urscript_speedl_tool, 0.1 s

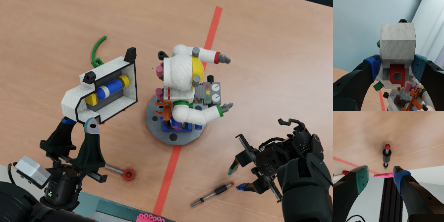R 164 862 115, -53 81 -23, 51 10 -85, 29. L -148 608 184, 28 -42 86, 80 -40 -45, 37. Camera 912, 0 95 31, 100 0 0

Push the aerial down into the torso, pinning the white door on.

speedl(in_tool([-0.019, 0.003, 0.027, 0.02, -0.14, 0.04]), a=5) # right
rq_move(177) # right
speedl(in_tool([0.000, 0.000, 0.000, 0.00, 0.00, 0.00]), a=5) # left
rq_move(255) # left
